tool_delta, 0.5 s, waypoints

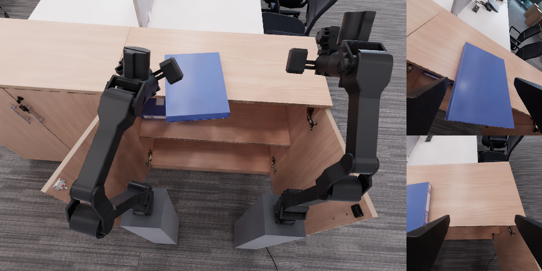R 326 478 506, 3 67 74, 100 3 -7, 86. L -128 529 494, 11 54 84, 88 -45 17, 86. Camera 1152, 2 88 48, 100 -2 0

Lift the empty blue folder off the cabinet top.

R500500500 L393476510480502438500
